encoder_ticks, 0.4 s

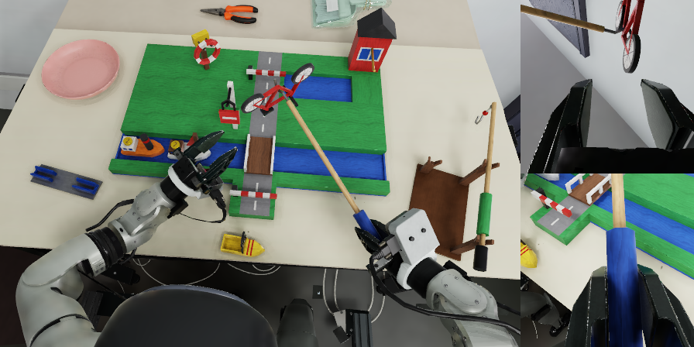R joints 19 -61 -43 -41 63 53 30, 237 -192 143, 68 54 -50, 62 -79 -1, 18. L joints -46 53 -65 7 112 47 14, 348 48 180, 60 -70 39, 77 64 -3, 36. Camera 79 -37 660, 42 4 -91, 9 -100 0
2267,1359,1564,1581,2767,2655,2389,18,1527,2653,1311,2127,3318,2582,2205,36

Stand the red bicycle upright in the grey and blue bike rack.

2297,1353,1499,1591,2747,2637,2470,0,1480,2670,1247,2145,3297,2632,2183,35
